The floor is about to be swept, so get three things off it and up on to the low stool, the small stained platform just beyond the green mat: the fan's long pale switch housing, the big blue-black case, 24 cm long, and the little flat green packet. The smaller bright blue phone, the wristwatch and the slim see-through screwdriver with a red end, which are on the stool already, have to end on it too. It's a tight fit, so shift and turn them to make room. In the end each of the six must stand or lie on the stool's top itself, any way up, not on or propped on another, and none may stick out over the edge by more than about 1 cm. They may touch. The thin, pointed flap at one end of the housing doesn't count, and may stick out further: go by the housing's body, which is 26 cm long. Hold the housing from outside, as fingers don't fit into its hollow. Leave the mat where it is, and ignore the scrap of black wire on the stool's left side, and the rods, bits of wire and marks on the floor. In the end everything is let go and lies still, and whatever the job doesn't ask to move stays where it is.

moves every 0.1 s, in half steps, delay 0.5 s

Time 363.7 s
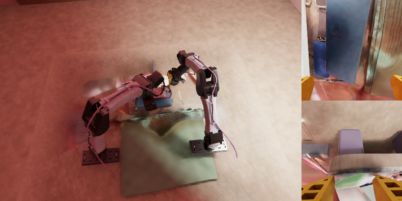C563 R526737409444582488517498401044 L494708356507597522526520405092

R506498501 L463510475497484510500
R506498501 L465510477497488510500
R506498501 L470508480497490510500
R506498501 L479510489499494508500
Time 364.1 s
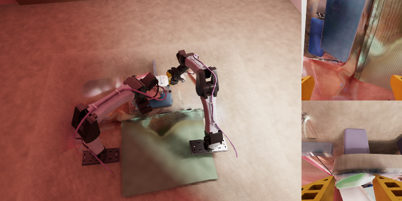C563 R525737410443582490517500402044 L486701349505597522539519410092

R506498501 L480514490499494508500
R506498501 L480516490499496508500
R506498501 L479514489499496508500
R506498501 L478510491499496508500
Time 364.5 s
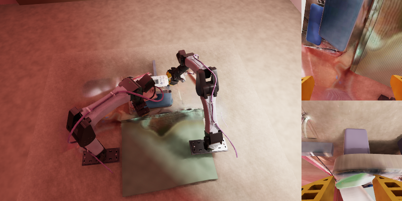C563 R525737410443582491517501402044 L482700346503598522545518413092

R504498499 L478510491499494508500
L482514493499496508500
L485516496499496508500
L487518500499498508500
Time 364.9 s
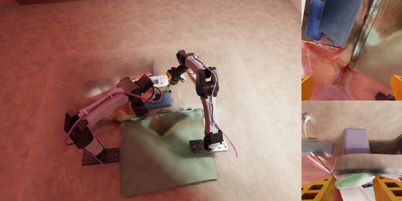C563 R525737410443582491517501402044 L480699344502598521547518414092

L488520501499498508500
L490520503499500508500
L491520502499500508500
L492516503500500507500
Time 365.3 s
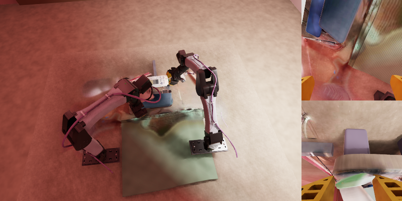C563 R526738410444582491517501402044 L479697343502598521549518415092

L497512502
L501508504
L502506503
L505504504
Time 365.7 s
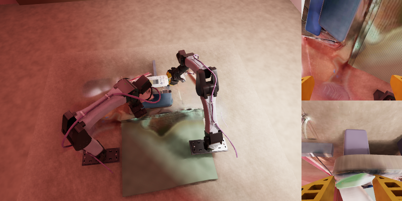C563 R526738410444582491517501402044 L478698343501598521549518415092

L504504502
L503504500
L503504500
L503504500
